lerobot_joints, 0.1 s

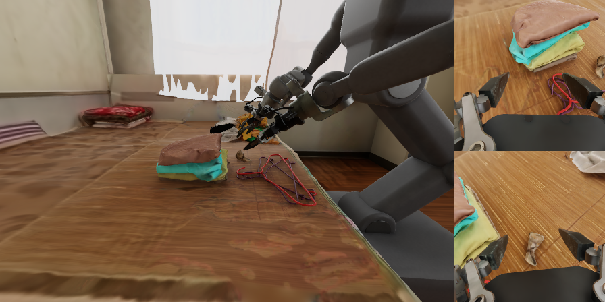R joints -32 60 -38 98 89 9 87, 468 -163 133, 52 -33 -78, -54 -84 0, 87. L joints 44 -34 35 -112 -57 11 -32, 444 149 171, 72 -28 -63, -36 -93 0, 86. Camera 473 792 364, 7 -95 -32, -100 -8 1
{"right_j1.pos": -31.7, "right_j2.pos": 60.1, "right_j3.pos": -38.3, "right_j4.pos": 97.5, "right_j5.pos": 89.3, "right_j6.pos": 8.8, "right_j7.pos": 87.0, "right_grip.pos": 99, "left_j1.pos": 44.4, "left_j2.pos": -33.6, "left_j3.pos": 34.8, "left_j4.pos": -111.9, "left_j5.pos": -57.4, "left_j6.pos": 11.0, "left_j7.pos": -31.9, "left_grip.pos": 97}

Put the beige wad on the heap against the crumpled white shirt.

{"right_j1.pos": -31.8, "right_j2.pos": 60.5, "right_j3.pos": -38.2, "right_j4.pos": 97.3, "right_j5.pos": 89.2, "right_j6.pos": 9.1, "right_j7.pos": 87.2, "right_grip.pos": 100, "left_j1.pos": 46.4, "left_j2.pos": -26.9, "left_j3.pos": 32.3, "left_j4.pos": -111.0, "left_j5.pos": -60.2, "left_j6.pos": 5.8, "left_j7.pos": -28.7, "left_grip.pos": 98}
